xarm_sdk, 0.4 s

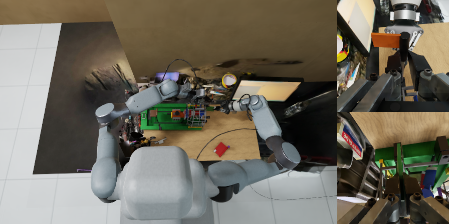R 439 -340 259, 12 69 -71, -98 17 0, 5. L 448 -287 406, -8 -86 -50, -100 9 1, 11. Camera 60 -28 1460, 29 0 -96, -3 -100 -1
right.set_servo_cartesian([439.2, -340.0, 259.3, -179.8, 44.5, -99.9])
right.set_gripper_position(44)
left.set_servo_cartesian([448.4, -287.0, 406.2, 179.1, -59.9, -94.5])
left.set_gripper_position(88)

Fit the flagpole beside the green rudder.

right.set_servo_cartesian([439.5, -339.9, 259.4, -179.7, 44.5, -99.8])
right.set_gripper_position(0)
left.set_servo_cartesian([448.3, -287.7, 394.1, 179.1, -59.9, -94.5])
left.set_gripper_position(0)
